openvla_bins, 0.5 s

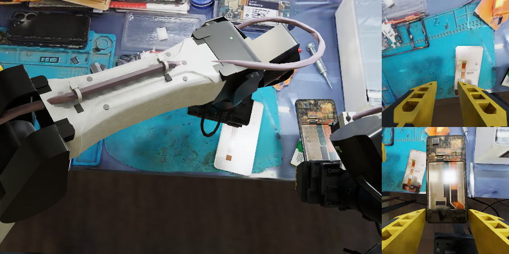R 221 76 606, -6 -6 100, 100 0 6, 69. L 44 -33 681, -3 14 99, 97 23 0, 35. Camera 702, 5 -37 -93

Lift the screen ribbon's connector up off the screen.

140 132 124 128 135 146 159 140 133 140 127 128 129 92
